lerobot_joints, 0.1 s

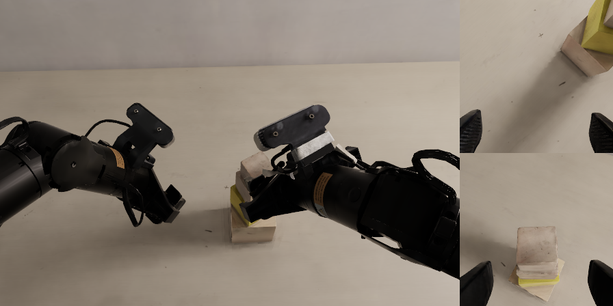R joints 58 70 -56 -28 43 40, 245 -67 260, 61 34 -71, 49 -87 0, 77. L joints -35 79 -56 -10 46 19, 264 109 190, 32 -31 -89, -70 -72 0, 85. Camera -8 0 684, 56 -1 -83, -1 -100 0
{"right_j1.pos": 58.3, "right_j2.pos": 69.8, "right_j3.pos": -56.5, "right_j4.pos": -27.8, "right_j5.pos": 43.0, "right_j6.pos": 40.2, "right_grip.pos": 77, "left_j1.pos": -34.6, "left_j2.pos": 79.3, "left_j3.pos": -55.6, "left_j4.pos": -9.5, "left_j5.pos": 45.7, "left_j6.pos": 19.5, "left_grip.pos": 85}

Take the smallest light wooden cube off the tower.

{"right_j1.pos": 58.2, "right_j2.pos": 70.1, "right_j3.pos": -56.2, "right_j4.pos": -28.1, "right_j5.pos": 42.6, "right_j6.pos": 40.7, "right_grip.pos": 78, "left_j1.pos": -34.6, "left_j2.pos": 79.3, "left_j3.pos": -55.6, "left_j4.pos": -9.5, "left_j5.pos": 45.7, "left_j6.pos": 19.5, "left_grip.pos": 86}
